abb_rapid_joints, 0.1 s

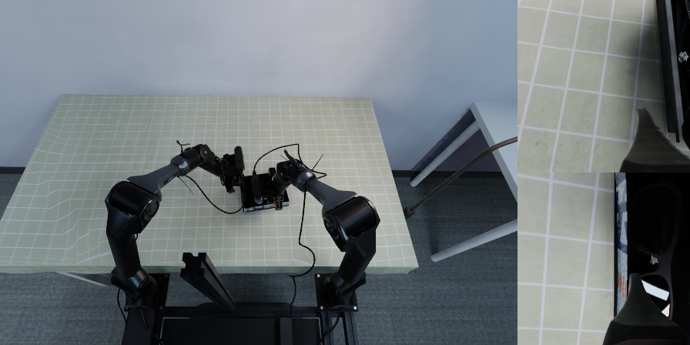R joints 29 99 -62 13 44 -79, 296 -94 62, 9 20 -97, 98 15 12, 37. L joints -27 112 -77 -40 44 81, 351 7 76, 7 -55 -83, -99 -15 1, 27. Camera -122 -40 957, 50 -2 -87, 0 -100 2
T_ROB_R: MoveAbsJ [28.9,99.1,-61.9,13.3,43.8,-79.0], vmax, fine, tool0;
T_ROB_R: g_MoveTo 37.1;
T_ROB_L: MoveAbsJ [-26.5,112.2,-76.6,-39.9,44.4,80.5], vmax, fine, tool0;
T_ROB_L: g_MoveTo 27.0;

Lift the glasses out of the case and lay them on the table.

T_ROB_R: MoveAbsJ [28.9,99.7,-62.4,12.9,42.8,-78.8], vmax, fine, tool0;
T_ROB_R: g_MoveTo 36.3;
T_ROB_L: g_MoveTo 28.0;
